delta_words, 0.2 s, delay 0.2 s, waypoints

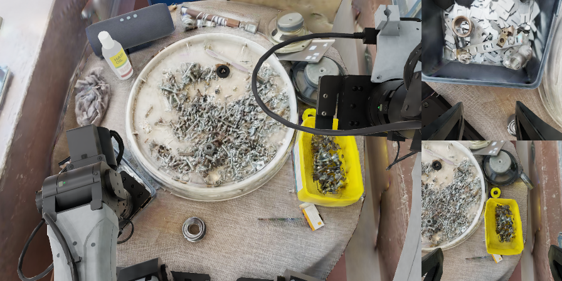R 188 401 200, 4 88 47, 100 -1 -7, 98. L -184 612 93, -10 99 5, 63 2 78, 50. Camera 718, -4 93 35, 100 4 0

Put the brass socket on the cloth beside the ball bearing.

R right 0 L left 50 up 5 away 20 tipnear 1 cw 4 tipright 3 close 8
